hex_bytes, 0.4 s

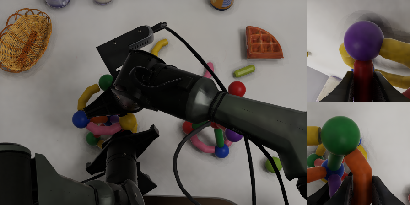R -58 645 253, -16 96 25, 89 3 46, 17. L -73 754 220, -6 66 75, -84 36 -39, 17. Camera 805, -1 93 36, 100 1 0

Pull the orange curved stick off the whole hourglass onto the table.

8098217DC7F7804804F61800800800800800800F4E
